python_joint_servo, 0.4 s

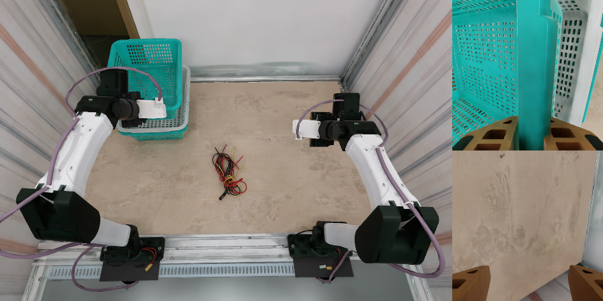R joints -2 74 60 -40 -9 -91, 344 -298 180, 60 11 -79, 80 -3 60, 55. L joints -5 85 81 -47 0 82, 395 267 233, 62 -5 -78, -79 -6 -62, 12. Camera -114 -1 851, 49 0 -87, -2 -100 -1
right.servo_j([-0.038, 1.285, 1.055, -0.693, -0.150, -1.581])
right.gripper.move(0.055)
left.servo_j([-0.089, 1.479, 1.408, -0.822, 0.006, 1.438])
left.gripper.move(0.012)

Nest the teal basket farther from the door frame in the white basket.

right.gripper.move(0.056)
left.servo_j([-0.070, 1.471, 1.148, -0.535, 0.066, 1.464])
left.gripper.move(0.000)
